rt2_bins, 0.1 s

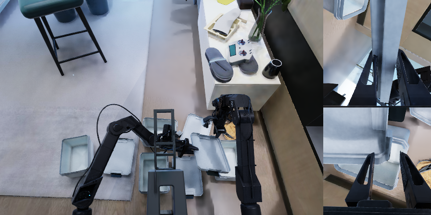R 342 -300 242, -33 12 -94, 94 1 -33, 33. L 231 -165 294, -12 -93 -34, 31 -36 88, 19. Camera -119 7 1291, 53 0 -85, -3 -100 -2

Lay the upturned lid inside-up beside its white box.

0 128 128 127 128 128 128 164 128 128 128 128 128 128 255
